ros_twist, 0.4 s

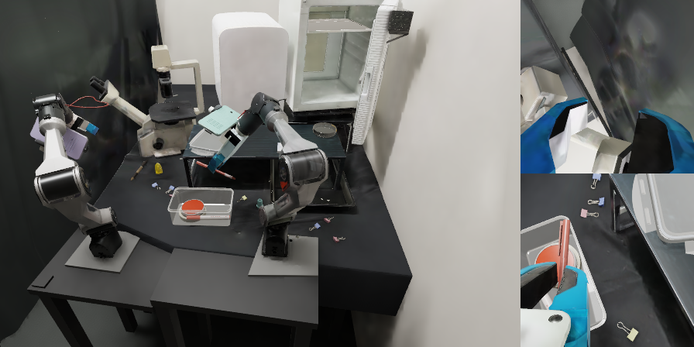R 165 -66 177, 25 57 -79, 92 -40 0, 9. L 310 408 241, 74 30 -60, 4 87 49, 43. Camera -714 -240 786, 81 2 -58, 3 -100 1

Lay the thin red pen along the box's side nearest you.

right_twist: {linear: {x: -0.083, y: 0.059, z: -0.152}, angular: {x: 0.04, y: 0.59, z: 0.38}}
right_gripper: {position: 0.000}
left_twist: {linear: {x: 0.000, y: 0.000, z: 0.000}, angular: {x: 0.00, y: 0.00, z: 0.00}}
left_gripper: {position: 0.042}
